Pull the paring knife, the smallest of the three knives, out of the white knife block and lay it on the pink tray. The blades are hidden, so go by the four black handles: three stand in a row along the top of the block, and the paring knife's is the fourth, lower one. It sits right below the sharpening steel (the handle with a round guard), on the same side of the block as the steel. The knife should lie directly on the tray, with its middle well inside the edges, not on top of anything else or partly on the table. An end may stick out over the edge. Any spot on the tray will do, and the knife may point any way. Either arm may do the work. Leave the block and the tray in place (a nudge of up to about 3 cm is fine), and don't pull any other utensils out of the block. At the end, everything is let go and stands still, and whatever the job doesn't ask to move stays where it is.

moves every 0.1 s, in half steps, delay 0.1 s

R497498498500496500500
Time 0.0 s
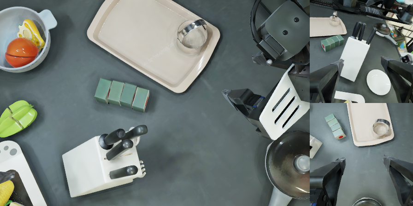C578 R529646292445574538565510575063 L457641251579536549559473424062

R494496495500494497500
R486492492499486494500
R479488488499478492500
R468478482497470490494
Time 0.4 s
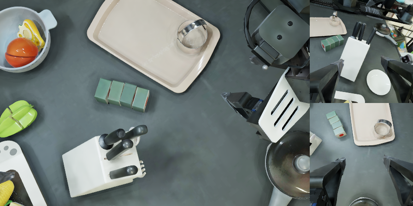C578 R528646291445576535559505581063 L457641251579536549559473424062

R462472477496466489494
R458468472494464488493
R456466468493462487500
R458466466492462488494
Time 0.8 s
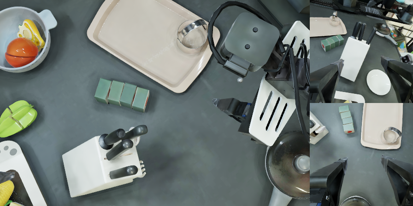C578 R522644288446581523538498593054 L457641251579536549559473424062

R456464468492462488500
R459464468493462487495
R459462468491462485500
R458462466490462487494
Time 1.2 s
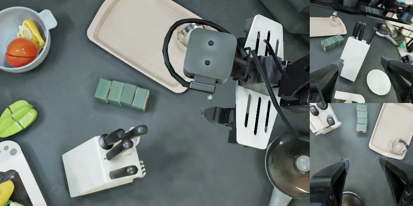C578 R515641284450586511512495599048 L457641251579536549559473424062

R458462466490462487495
R453470466492464488494
R450478466493466487500
R464482471491478493500
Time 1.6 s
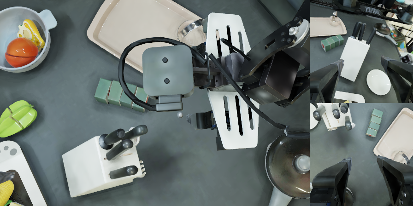C578 R508638280459591499486495599040 L457641251579536549559473424062

R469492478492488497500
R472498478493490499500
R472502480494492498500
R472498483493494499500
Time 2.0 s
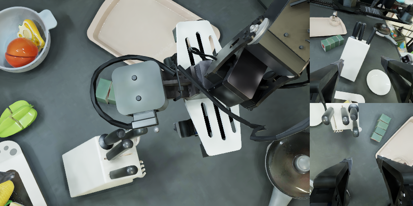C578 R504640278462592495478496597040 L457641251579536549559473424062

R477496484493496499500
R480492487493498502500
R484492488493498502500
R484492488493500502500
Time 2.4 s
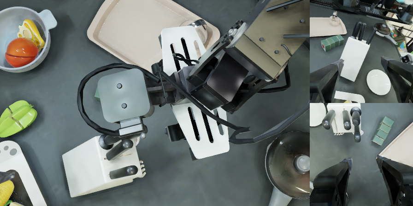C578 R502642277464593494475497597040 L457641251579536549559473424062

R484492488493500502500
R484492488495500503500
R486490489493500505500
R487488490493500505500
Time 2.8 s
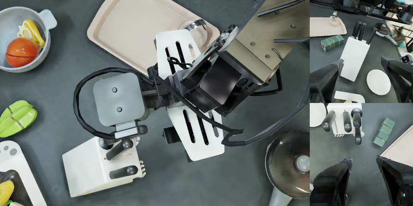C578 R501643276464593494475497597040 L457641251579536549559473424062

R489488491493502502500
R491488493495502503500
R491486493
R492486494495500503500
R493486492495500503500
R493486492493502502500
R493486492495502503500
R493486492495502503500
R493486492
R493486492
R493486492
R493486492
R495488493
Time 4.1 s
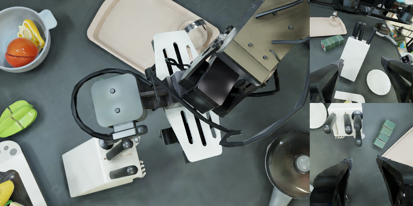C578 R500643276463593493475497597040 L457641251579536549559473424062

R497488495
R497490498
R497492498
R497492498
R498494499
R498494499
R498494499
R498494499
R498494499
R498494499
R498494499
R500496500
hold
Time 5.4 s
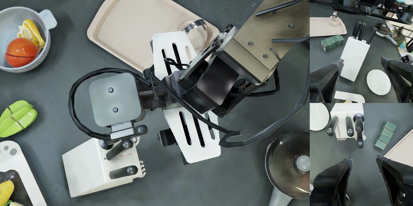C578 R499642275462592492476499597040 L457641251579536549559473424062

hold
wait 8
R500508497501498496500
R498514496502498491500
R495532491504498485500
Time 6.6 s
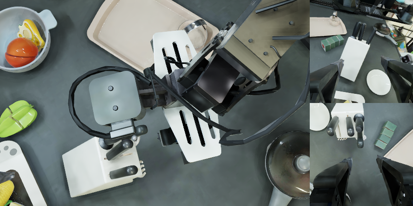C578 R500642275464593491476500597040 L457641251579536549559473424062

R492552488507498478500
R484558488506498482500
R476558489504498488500
R476546491
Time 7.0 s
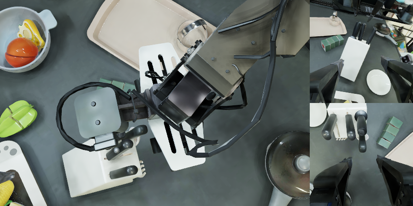C578 R497650273473596494475499597040 L457641251579536549559473424062

R481536492
R485524493
R491518495
R495512496500498500460
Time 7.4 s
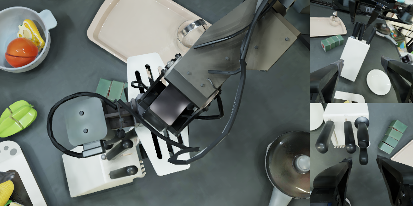C578 R495654273474596494475499597040 L457641251579536549559473424062

R497508498500500500460
R498508499501498498475
R498508499503498500489
R498508499501500498489
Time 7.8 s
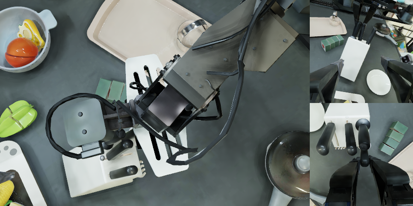C578 R495654272473596493475500597012 L457641251579536549559473424062

R500510500501500498489
R503492500
R507476498499498502490
R518460499
R527446501
R540430504
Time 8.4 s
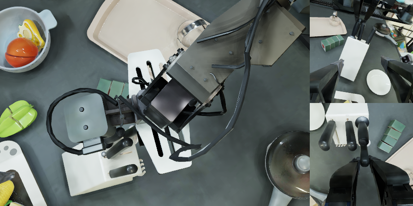C578 R497650274473596494476500597012 L457641251579536549559473424062

R550420504
R557410505
R561408507
R565406508499498504490
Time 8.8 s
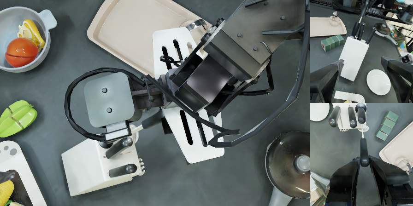C578 R505635276473596493476500597012 L457641251579536549559473424062

R568406511498498506490
R559430519497506513490
R547456527498516519490
R524494534502526520490
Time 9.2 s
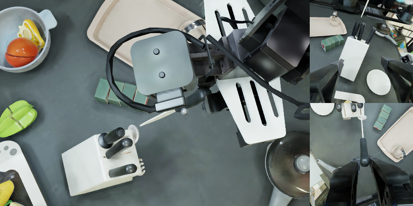C578 R515621279465593492482502598012 L457641251579536549559473424062

R506526538506532518490
R489542540506534518490
R485548539508534516490
R483552538508534516490
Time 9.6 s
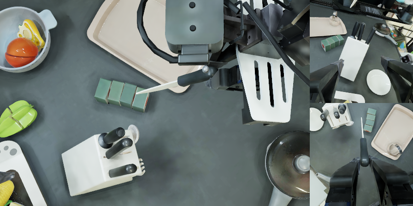C578 R514624286454589501506501600012 L457641251579536549559473424062

R483556538510534516490
R483560538510534516490
R483564538512534517490
R483572538516534515490
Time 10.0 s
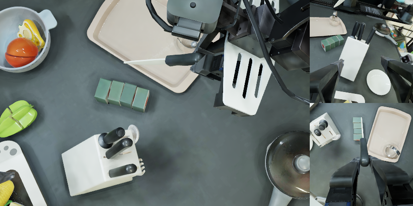C578 R511632293447583515530502595012 L457641251579536549559473424062

R483574538517534514490
R482576539519534515490
R482576539519534515490
R490554528517520508490
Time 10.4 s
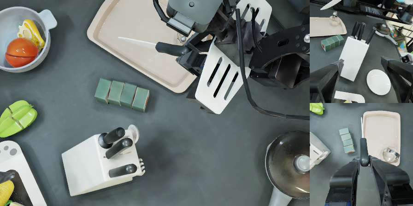C578 R507643299444577532552502585012 L457641251579536549559473424062

R493548525515516507490
R492548527517518508490
R492550529517518508490
R496538525515512504490
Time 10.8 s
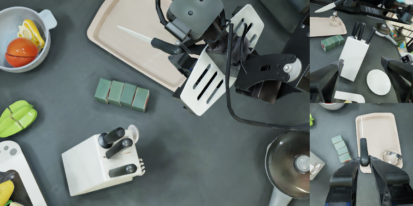C578 R506649302444572541561502579012 L457641251579536549559473424062

R497532523513510503490
R497532523513510503490
R497530523512510502490
R498528522512510502490
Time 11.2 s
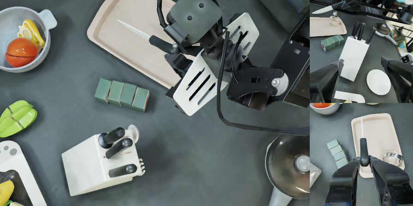C578 R505652303445570546566503575012 L457641251579536549559473424062

R499524520512508502490
R501522518510506500490
R499520517510504500490
R501522518511504499490
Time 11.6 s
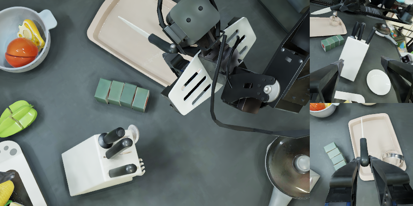C578 R504654304446568549569503572012 L457641251579536549559473424062

R499522520511504499490
R502518517510504500490
R502516514510502500490
R503512512510500497490
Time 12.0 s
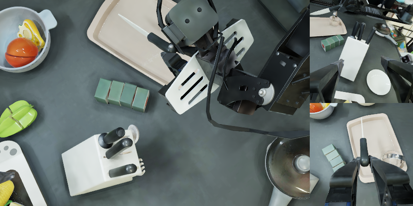C578 R504656305446567551571503570012 L457641251579536549559473424062

R503512512510500497490
R503512512510500497490
R504510511510500497490
R504510511507500498490
R504510511507500498490
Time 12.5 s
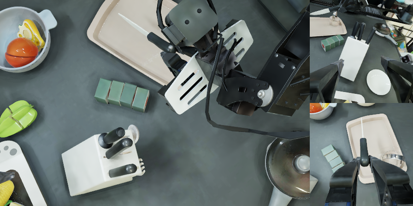C578 R504656305446567552571503570012 L457641251579536549559473424062

R504510511507500498490
R504510511507500498490
R504510511507500498490
R504510511507500498490
R504510511507500498490
R504510511507500498490
R503508510507500498490
R501506506
R501502506
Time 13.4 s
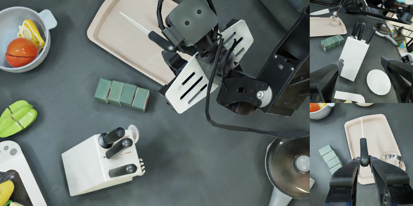C578 R504657306447566553571501570012 L457641251579536549559473424062

R500502503
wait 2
R500508503
R500516503
R500536503
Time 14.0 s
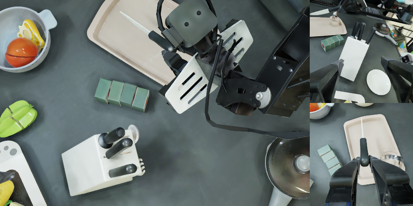C578 R504658306447566554571500570012 L457641251579536549559473424062

R502552501
R503568500
R503574500
R503568500
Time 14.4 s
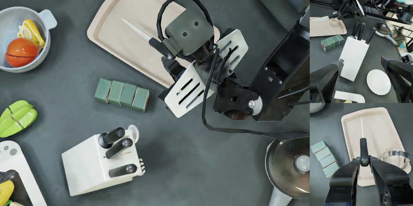C578 R504669307447566554572500570012 L457641251579536549559473424062

R503560500
R501544498
R503532500
R504524501
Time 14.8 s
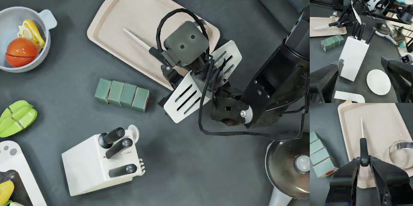C578 R504677306447566554571500570012 L457641251579536549559473424062

R503520500
R503514500500498500517
R504508501501498498517
R504504501501498498513
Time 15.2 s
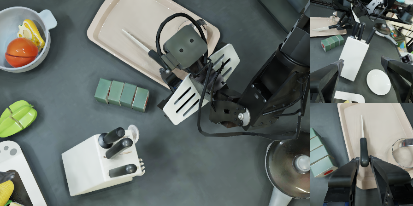C578 R504679306447566553571500570026 L457641251579536549559473424062

R504502501
R504502501
R504502501
R504502501
R503494500
R503486500
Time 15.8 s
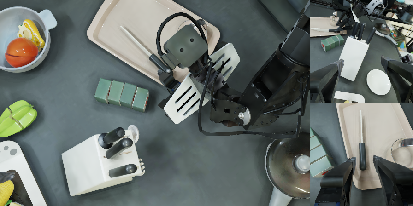C578 R504680307447566554571499571028 L457641251579536549559473424062

R501462498
R500440497
R499418494
R499404489495502503500
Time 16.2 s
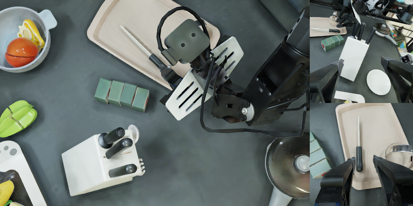C578 R505672308448565555571497571028 L457641251579536549559473424062

R501398483495502503517
R505396478495502503517
R509406476495500503523
R509416476495500503515
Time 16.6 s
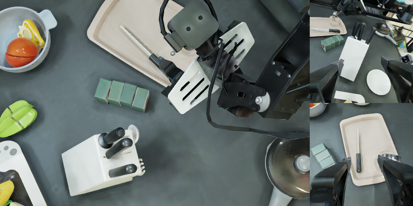C578 R506656307448565556571497570051 L457641251579536549559473424062

R506438479495500503512
R504454482493500502506
R501472486493500502500
R497482488
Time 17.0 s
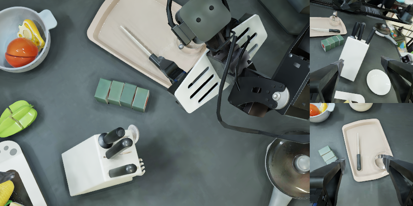C578 R507649306448565556572498570062 L457641251579536549559473424062

R497486488
R497486488
R497486488
R497486488
R497488488
R497488488
R497490490
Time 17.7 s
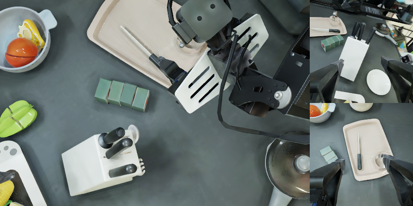C578 R507649305448565555572499570062 L457641251579536549559473424062

R498490493
R498490493
R499494494
R498496496
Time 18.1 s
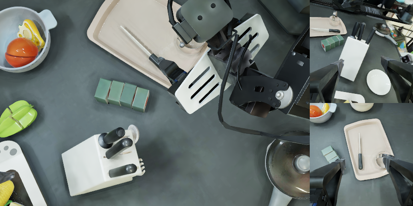C578 R507648305448566555572499570062 L457641251579536549559473424062

R498496496
R498496496
R498496496
R498496496
R498496496
R500496497
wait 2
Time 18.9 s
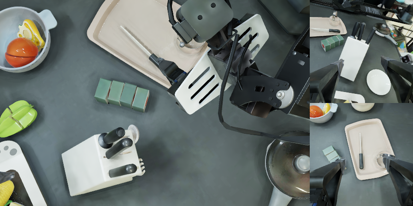C578 R507648304447566554572500570062 L457641251579536549559473424062

hold
hold
hold
hold
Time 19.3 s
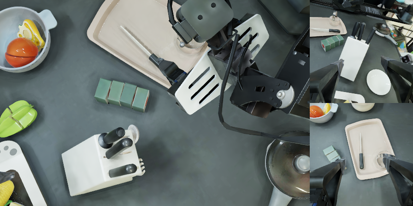C578 R507647304447566554572500570062 L457641251579536549559473424062

hold
hold
hold
hold
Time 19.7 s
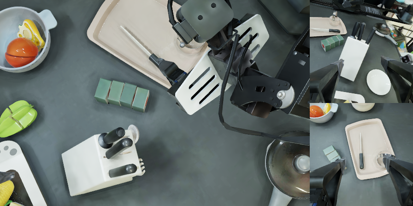C578 R507647304447566554572500570062 L457641251579536549559473424062

hold
hold
hold
hold
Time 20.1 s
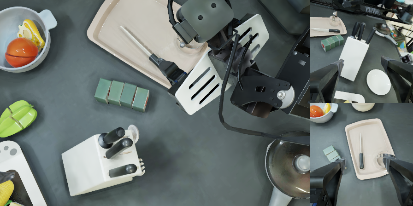C578 R507647304447566554572500570062 L457641251579536549559473424062

done
